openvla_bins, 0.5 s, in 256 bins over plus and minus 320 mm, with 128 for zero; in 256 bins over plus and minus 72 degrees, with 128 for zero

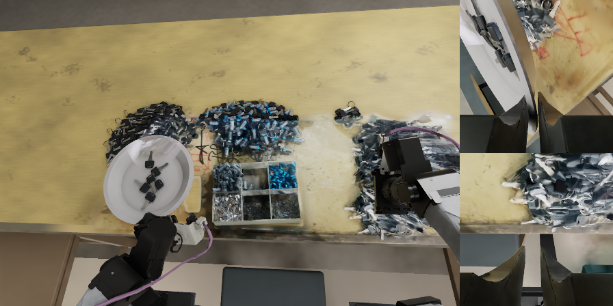R 364 130 757, 12 14 98, 99 -1 -12, 16. L -207 167 813, -3 -43 90, 24 87 42, 8. Camera 904, -12 -46 -88

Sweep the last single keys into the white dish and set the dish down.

128 128 128 128 128 128 43 91 122 137 126 118 108 0
